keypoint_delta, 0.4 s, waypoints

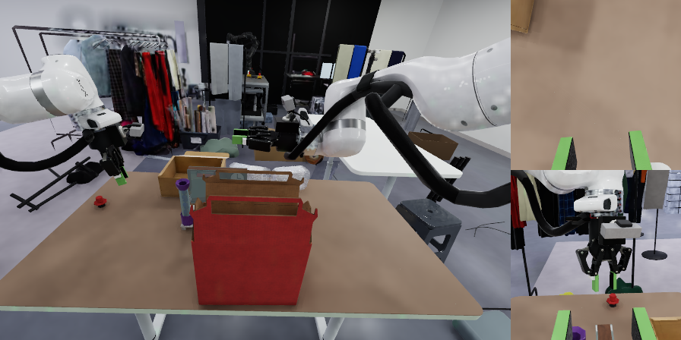R -40 223 586, -100 0 -1, -1 0 100, 46. L -404 389 597, 22 98 -3, 35 -10 -93, 42. Camera 532, 3 49 87, 100 -6 0

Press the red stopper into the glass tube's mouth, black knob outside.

R500500500500500496500500505 L481535551399499463378490472
